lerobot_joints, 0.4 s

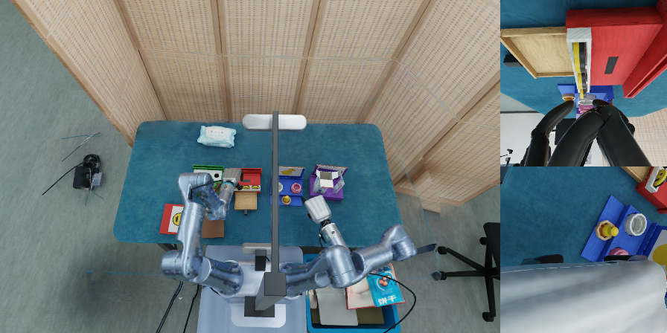R joints 21 -78 -7 -110 -87 84 -45, 305 -208 154, 24 36 -90, 81 43 39, 46, tips -10 93 121, -25 129 143, -25 80 84, -39 82 69, -57 80 62. L joints -94 -89 16 -98 -6 67 8, 444 84 95, 1 -69 -73, 100 0 1, 23, tips 25 94 112, 55 113 139, 46 80 85, 53 84 62, 67 80 48. Camera -134 30 1366, 47 1 -88, 3 -100 0
{"right_j1.pos": 21.2, "right_j2.pos": -78.4, "right_j3.pos": -7.4, "right_j4.pos": -110.1, "right_j5.pos": -87.5, "right_j6.pos": 83.6, "right_j7.pos": -44.9, "right_grip.pos": 44, "right_thumb_x.pos": -9.9, "right_thumb_y.pos": 92.6, "right_thumb_z.pos": 121.0, "right_index_x.pos": -25.2, "right_index_y.pos": 128.8, "right_index_z.pos": 143.3, "right_middle_x.pos": -24.6, "right_middle_y.pos": 80.2, "right_middle_z.pos": 83.5, "right_ring_x.pos": -39.3, "right_ring_y.pos": 82.2, "right_ring_z.pos": 69.3, "right_little_x.pos": -56.7, "right_little_y.pos": 79.8, "right_little_z.pos": 61.6, "left_j1.pos": -94.1, "left_j2.pos": -88.9, "left_j3.pos": 16.0, "left_j4.pos": -98.5, "left_j5.pos": -6.2, "left_j6.pos": 67.3, "left_j7.pos": 8.1, "left_grip.pos": 22, "left_thumb_x.pos": 25.3, "left_thumb_y.pos": 94.1, "left_thumb_z.pos": 112.4, "left_index_x.pos": 55.4, "left_index_y.pos": 113.0, "left_index_z.pos": 138.5, "left_middle_x.pos": 46.2, "left_middle_y.pos": 79.8, "left_middle_z.pos": 84.6, "left_ring_x.pos": 53.2, "left_ring_y.pos": 84.4, "left_ring_z.pos": 62.1, "left_little_x.pos": 66.8, "left_little_y.pos": 80.3, "left_little_z.pos": 48.2}

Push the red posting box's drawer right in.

{"right_j1.pos": 25.4, "right_j2.pos": -84.8, "right_j3.pos": -7.6, "right_j4.pos": -105.8, "right_j5.pos": -89.1, "right_j6.pos": 80.9, "right_j7.pos": -53.1, "right_grip.pos": 50, "right_thumb_x.pos": -9.7, "right_thumb_y.pos": 93.1, "right_thumb_z.pos": 120.3, "right_index_x.pos": -25.2, "right_index_y.pos": 128.7, "right_index_z.pos": 143.3, "right_middle_x.pos": -24.6, "right_middle_y.pos": 80.2, "right_middle_z.pos": 83.5, "right_ring_x.pos": -39.2, "right_ring_y.pos": 82.2, "right_ring_z.pos": 69.3, "right_little_x.pos": -56.7, "right_little_y.pos": 79.8, "right_little_z.pos": 61.6, "left_j1.pos": -93.9, "left_j2.pos": -87.1, "left_j3.pos": 20.2, "left_j4.pos": -97.4, "left_j5.pos": 3.0, "left_j6.pos": 64.6, "left_j7.pos": 9.3, "left_grip.pos": 28, "left_thumb_x.pos": 25.0, "left_thumb_y.pos": 94.4, "left_thumb_z.pos": 111.8, "left_index_x.pos": 55.3, "left_index_y.pos": 112.1, "left_index_z.pos": 138.2, "left_middle_x.pos": 46.2, "left_middle_y.pos": 79.8, "left_middle_z.pos": 84.6, "left_ring_x.pos": 53.2, "left_ring_y.pos": 84.4, "left_ring_z.pos": 62.1, "left_little_x.pos": 66.8, "left_little_y.pos": 80.3, "left_little_z.pos": 48.2}
